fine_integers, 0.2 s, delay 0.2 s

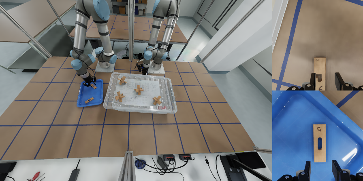R 376 -427 63, 0 0 -100, -76 65 0, 42. L 216 167 61, 0 0 -100, -96 -30 0, 38. Camera 870 7 819, -49 7 -87, 2 100 6
37624,-42746,6347,13099,-28548,-79,4220,21642,16660,6103,-25274,18632,24,3844

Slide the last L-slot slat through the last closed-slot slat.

37619,-42750,6355,13104,-28551,-71,4268,21233,21273,6109,-25127,18832,31,3874
